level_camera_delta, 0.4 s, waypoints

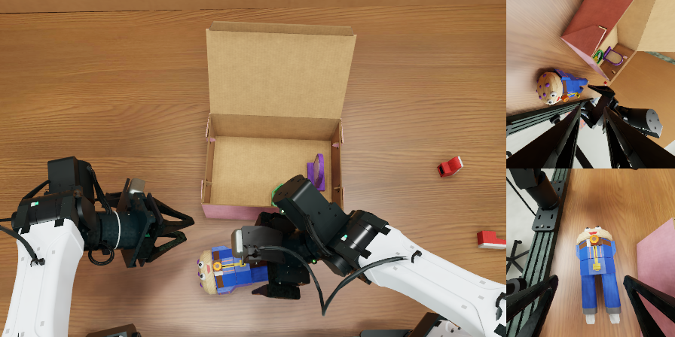R 9 803 126, -63 76 -13, -8 10 99, 88. L -111 740 171, 80 58 15, 41 -71 58, 29. Camera 902, 0 94 35, 100 0 0

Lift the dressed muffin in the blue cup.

R511500507513498480500 L498477520545519498501
